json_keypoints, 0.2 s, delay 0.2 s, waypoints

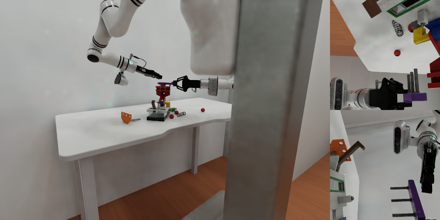R 304 -37 188, 62 78 2, 7 -9 99, 17. L 323 57 224, -16 -93 -34, 99 -13 -9, 16. Camera -428 576 273, 78 -58 -24, -60 -80 0
{"right": {"points": [229.0, -131.5, 185.4, 302.2, -35.9, 170.0, 304.9, -39.1, 206.3]}, "left": {"points": [341.7, 168.6, 265.4, 340.6, 55.0, 222.9, 305.4, 59.7, 226.1]}}

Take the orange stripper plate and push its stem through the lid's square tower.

{"right": {"points": [229.0, -131.4, 185.5, 302.8, -36.5, 177.3, 304.5, -38.5, 199.4]}, "left": {"points": [345.2, 180.9, 270.4, 344.4, 67.2, 228.1, 309.7, 71.8, 231.0]}}
